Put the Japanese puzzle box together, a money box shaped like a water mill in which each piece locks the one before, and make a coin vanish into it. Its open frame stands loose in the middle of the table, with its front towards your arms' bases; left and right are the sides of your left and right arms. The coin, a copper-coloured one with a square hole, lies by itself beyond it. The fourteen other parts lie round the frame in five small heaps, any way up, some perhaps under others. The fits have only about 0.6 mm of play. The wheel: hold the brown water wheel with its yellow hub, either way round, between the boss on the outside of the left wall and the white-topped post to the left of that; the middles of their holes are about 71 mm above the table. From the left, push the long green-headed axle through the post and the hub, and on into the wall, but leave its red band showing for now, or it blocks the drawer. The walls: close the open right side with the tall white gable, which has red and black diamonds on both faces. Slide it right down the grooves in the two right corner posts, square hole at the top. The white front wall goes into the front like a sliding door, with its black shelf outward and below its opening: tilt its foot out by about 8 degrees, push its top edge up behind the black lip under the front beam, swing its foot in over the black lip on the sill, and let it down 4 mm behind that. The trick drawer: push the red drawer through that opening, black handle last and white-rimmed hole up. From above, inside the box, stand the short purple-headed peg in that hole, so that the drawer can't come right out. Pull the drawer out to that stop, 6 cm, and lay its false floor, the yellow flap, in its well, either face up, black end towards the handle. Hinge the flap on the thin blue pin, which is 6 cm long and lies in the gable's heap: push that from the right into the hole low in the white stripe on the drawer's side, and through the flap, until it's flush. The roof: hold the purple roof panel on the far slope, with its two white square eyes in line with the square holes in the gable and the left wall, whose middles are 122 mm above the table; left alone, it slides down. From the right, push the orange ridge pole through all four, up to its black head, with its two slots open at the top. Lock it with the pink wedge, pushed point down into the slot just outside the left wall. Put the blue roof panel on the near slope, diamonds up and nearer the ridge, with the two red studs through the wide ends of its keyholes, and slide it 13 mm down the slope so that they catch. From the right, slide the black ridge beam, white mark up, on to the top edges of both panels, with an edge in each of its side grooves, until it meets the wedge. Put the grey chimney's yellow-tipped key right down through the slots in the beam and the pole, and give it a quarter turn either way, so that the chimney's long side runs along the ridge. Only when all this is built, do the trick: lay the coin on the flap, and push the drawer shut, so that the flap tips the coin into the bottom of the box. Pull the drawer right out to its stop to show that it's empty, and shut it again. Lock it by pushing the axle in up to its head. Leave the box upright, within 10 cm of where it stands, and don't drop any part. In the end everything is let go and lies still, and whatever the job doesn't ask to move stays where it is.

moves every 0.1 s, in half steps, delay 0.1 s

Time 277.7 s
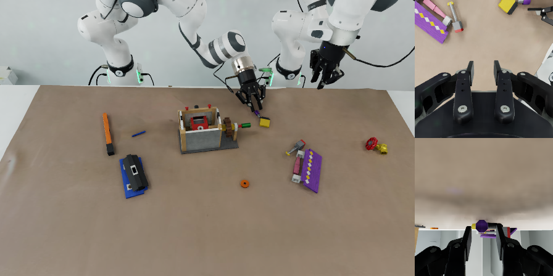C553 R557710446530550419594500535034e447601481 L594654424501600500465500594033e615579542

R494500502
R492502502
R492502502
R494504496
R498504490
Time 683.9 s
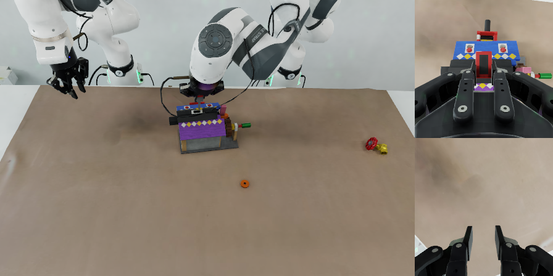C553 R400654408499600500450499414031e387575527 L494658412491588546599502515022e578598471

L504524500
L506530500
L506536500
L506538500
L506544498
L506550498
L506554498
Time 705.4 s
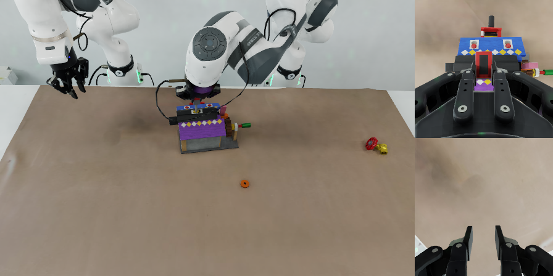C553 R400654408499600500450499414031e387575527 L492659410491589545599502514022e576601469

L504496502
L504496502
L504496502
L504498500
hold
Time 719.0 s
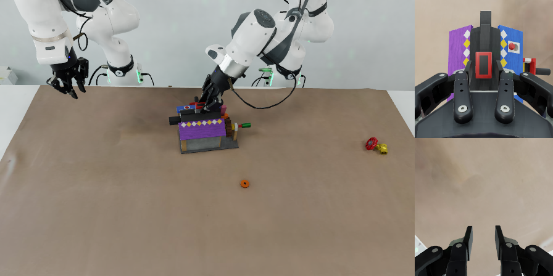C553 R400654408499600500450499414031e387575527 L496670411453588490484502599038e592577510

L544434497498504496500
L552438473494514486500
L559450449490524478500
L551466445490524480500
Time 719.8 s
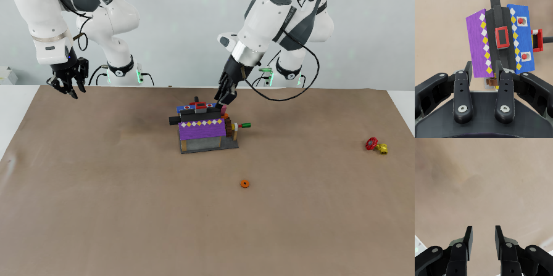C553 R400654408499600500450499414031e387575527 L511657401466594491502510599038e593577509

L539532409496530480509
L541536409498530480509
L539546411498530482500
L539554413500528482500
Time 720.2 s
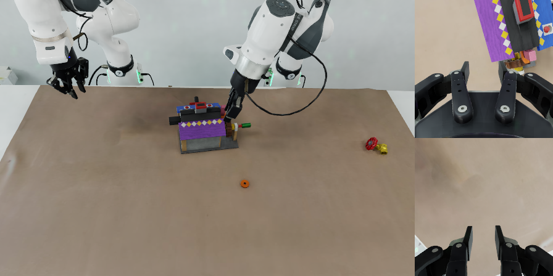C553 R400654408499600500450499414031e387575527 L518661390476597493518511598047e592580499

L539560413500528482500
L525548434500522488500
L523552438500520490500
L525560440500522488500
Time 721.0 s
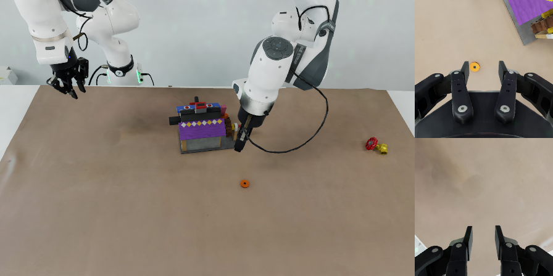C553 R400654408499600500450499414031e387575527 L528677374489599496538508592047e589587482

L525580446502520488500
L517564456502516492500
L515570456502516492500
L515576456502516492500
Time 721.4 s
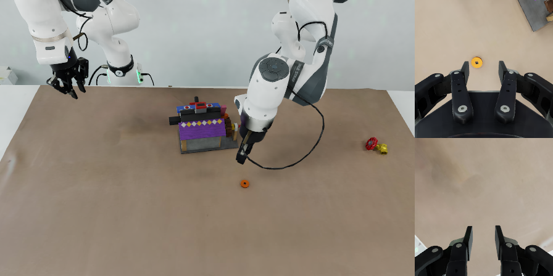C553 R400654408499600500450499414031e387575527 L531687370494600498546504589047e588592475

L517584454502518492500
L511570460500514494500
L507568462500512496500
L503562468498510498500
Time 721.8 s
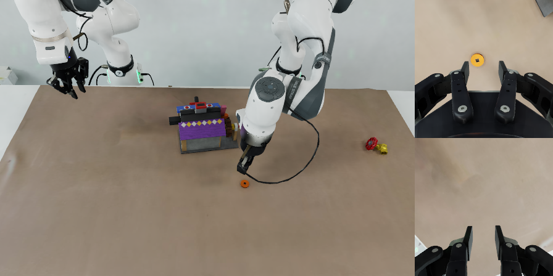C553 R400654408499600500450499414031e387575527 L534696366498600500551501586047e587596470

L500556470498510498500
L500550474498510498500
L498544478498508498500
L496538480498506500500
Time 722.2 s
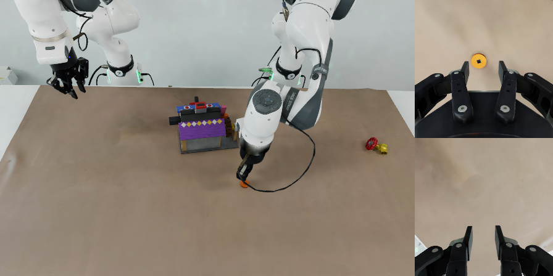C553 R400654408499600500450499414031e387575527 L535703364500600501554499584047e586599466

L494536482
L494534484
L496532484
L496532484
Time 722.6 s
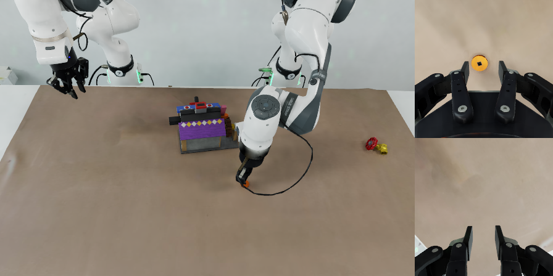C553 R400654408499600500450499414031e387575527 L535706364500600501554499584047e586600465

L496532486
L496526486
L496522488
L496516488
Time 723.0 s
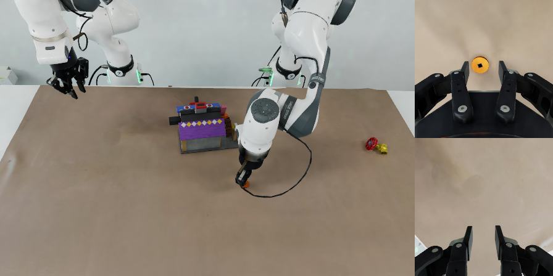C553 R400654408499600500450499414031e387575527 L535709364500600501554499584047e586601464

L496514488
L496514488
L496514488
L496512490
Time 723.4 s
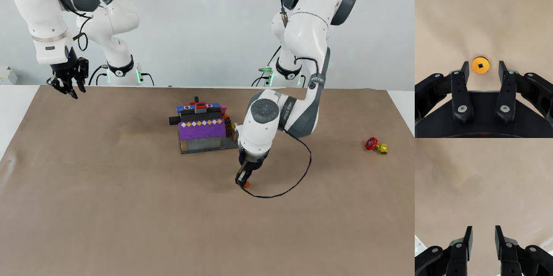C553 R400654408499600500450499414031e387575527 L535709363500600500555500584047e586602464

L498510492
L498504494
L498500496
hold
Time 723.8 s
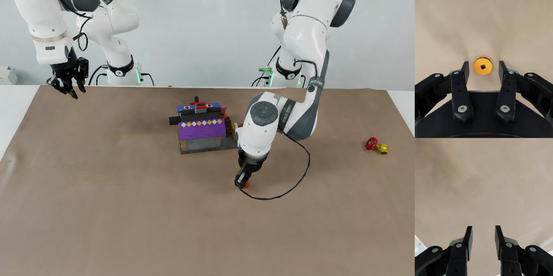C553 R400654408499600500450499414031e387575527 L535711362500600500556500583047e586603463

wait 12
L502504504
L502510504
L502510504
L502510504
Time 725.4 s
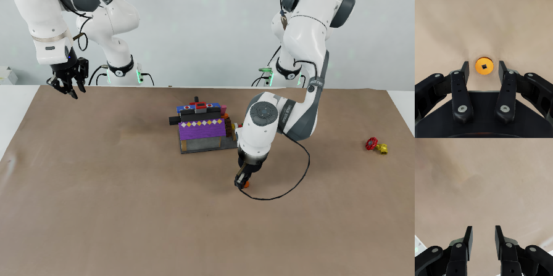C553 R400654408499600500450499414031e387575527 L534711362500600500556500583047e586603463

L502506502
L500504502
hold
L500504502
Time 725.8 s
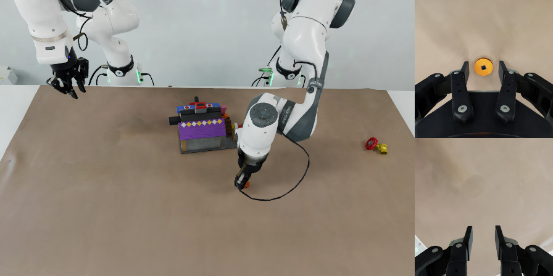C553 R400654408499600500450499414031e387575527 L535712362500600500556500583047e586603463

L500506502
L500508500
L500510498
L500510498
L498510498
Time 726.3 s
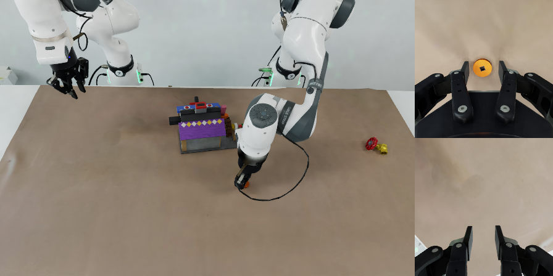C553 R400654408499600500450499414031e387575527 L535713362500600500556500583047e586603462

L498510498
L498508498
L498506498
L498504498
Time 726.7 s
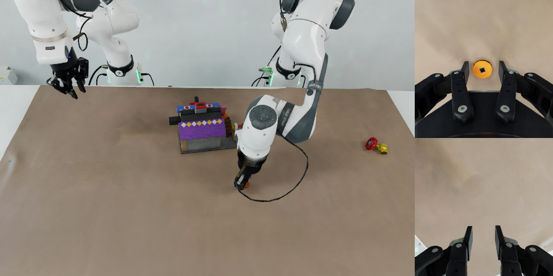C553 R400654408499600500450499414031e387575527 L535714362500600500556500583047e585604462

hold
hold
L500500500500500500460
L500500500500498500460
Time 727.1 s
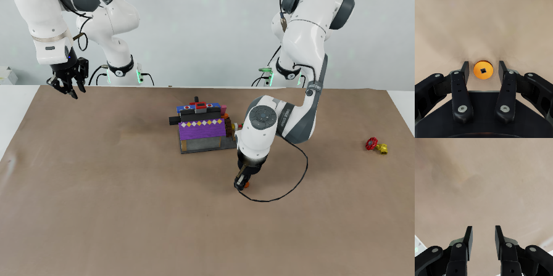C553 R400654408499600500450499414031e387575527 L535714362500600500556500583047e585604462

L500500500500498500460
L500500500500498500470
L500500500500498500471
L500500500500500500471
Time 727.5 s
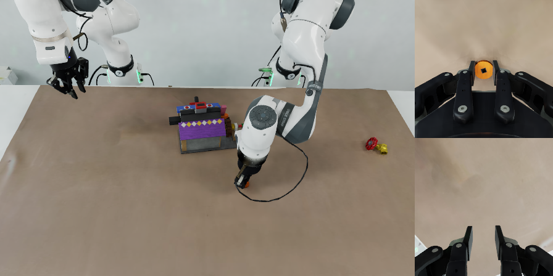C553 R400654408499600500450499414031e387575527 L535714362500600500556500583029e585603462

L500500500500500500471
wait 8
L500488500
L502476502
L500452502
L500428502
L500398508498504500490
L496376514498508500490
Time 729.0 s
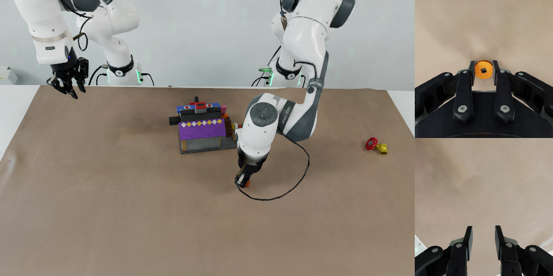C553 R399654408499600500450499414031e387575527 L535709361500600498556502583029e586601464

L490356530496516500490
L483346542494522500490
L475344556494526498490
L475350570492528498490
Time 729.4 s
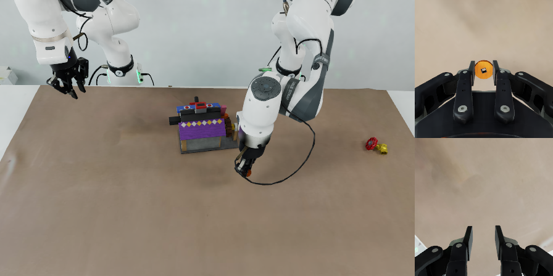C553 R399655408499600500450499414031e387575527 L532688363500600493561505579029e587594472

L471362588492528496490
L468374600492530496490
L464388613490532494490
L462398621490532492490
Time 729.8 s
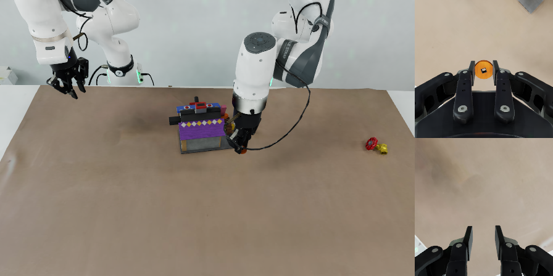C553 R399655408499600500450499414031e387575527 L525668373500599487571509570029e588586484

L464420619490530492490
L470438614492526492490
L474450604492526492490
L489470574494518492490
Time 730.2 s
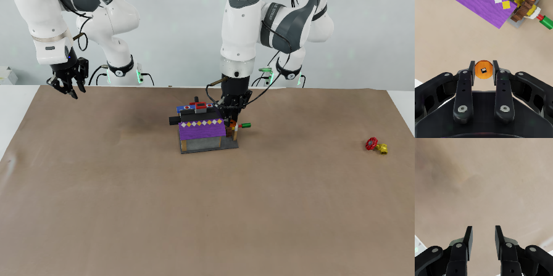C553 R399655408499600500450499414031e387575527 L518658387500598482578511561029e589581495

L487476572494518492490
L483482576492520492490
L473482588492522492490
L481484572492518494490
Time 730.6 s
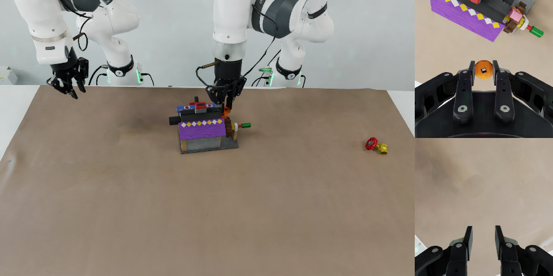C553 R399655408499600500450499414031e387575527 L513655398502598479584510554029e590579504

L481486574490520494490
L479492576490520494490
L473498588488522492490
L481498570490518494490
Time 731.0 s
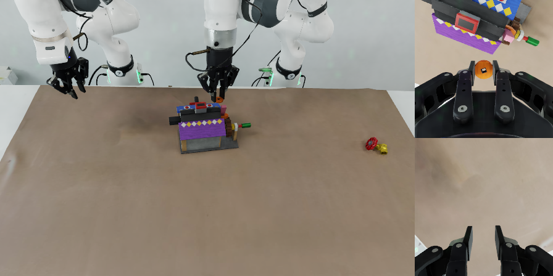C553 R399655408499600500450499414031e387575527 L508654408502597475588510546029e591577510

L481504572490518492490
L481512572490518492490
L475520582488520492490
L481514564490514494490
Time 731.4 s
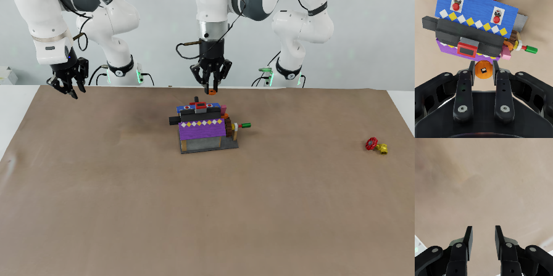C553 R399655408499600500450499414031e387575527 L502657418502596471593509537029e591577515

L483522564490514494490
L485528564488516492490
L479540570488518492490
L487530556490514494490
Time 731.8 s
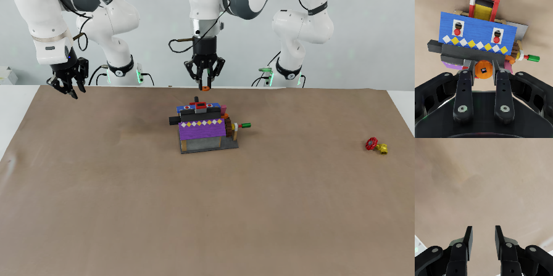C553 R399655408499600500450499414031e387575527 L498662427503594467596507529029e591576518

L489538554490514492490
L491544548488514492490
L487556552486516492490
L489544542490512494490
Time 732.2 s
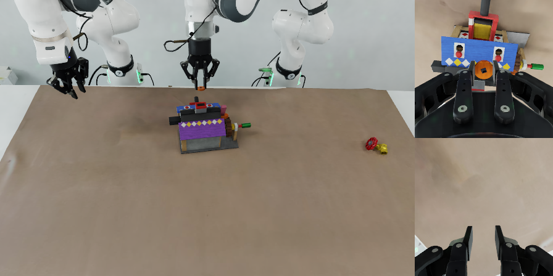C553 R399655408499600500450499414031e387575527 L495668433503593463597505522029e591576519

L491554536492512492490
L492558528492514492490
L488564524492514492490
L488552520496510496490
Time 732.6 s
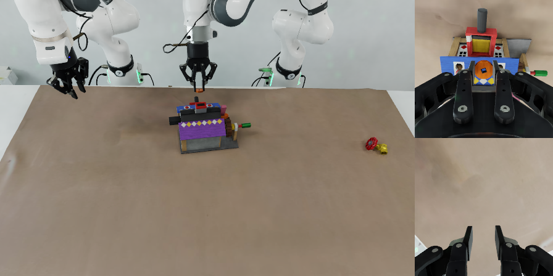C553 R399655408499600500450499414031e387575527 L494678439504590457599502514029e590577519

L490548510498508496490
L492540498498506498490
L494536492
L494528494
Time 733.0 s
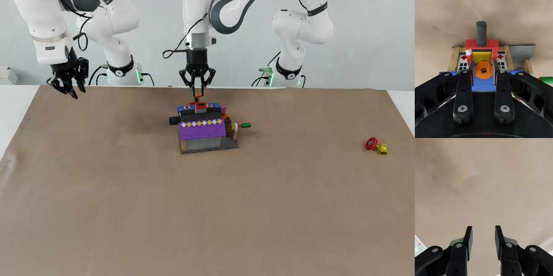C553 R399655408499600500450499414031e387575527 L493685440504590456599501510029e588577517

L496522490
L498516484
L498514480
L500512478
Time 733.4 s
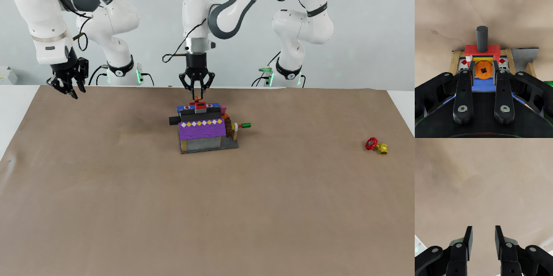C553 R399655408499600500450499414031e387575527 L493688439504590456600500509029e587577514

L500514476
L498514476
L498510480
L496506484
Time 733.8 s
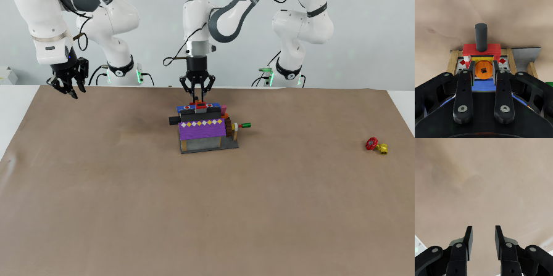C553 R399655408499600500450499414031e387575527 L493690437504590456600500509029e586578512

L496500488
L494498490
L494496490
L496496490
L494496490
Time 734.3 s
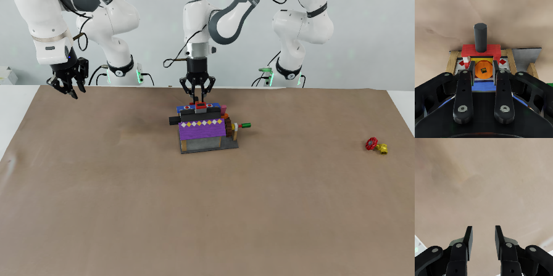C553 R399655408499600500450499414031e387575527 L493690436504590456600500510029e586578512

L494496492
L494498496
L494500500
hold
